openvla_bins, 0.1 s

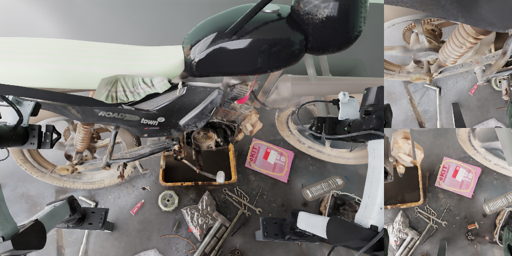R 431 7 719, -1 2 100, 100 7 1, 98. L -457 21 682, 1 0 100, 100 6 -1, 98. Camera 1325, 2 -48 -88

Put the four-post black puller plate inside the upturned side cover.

122 133 132 122 127 121 255 128 128 128 128 128 128 255
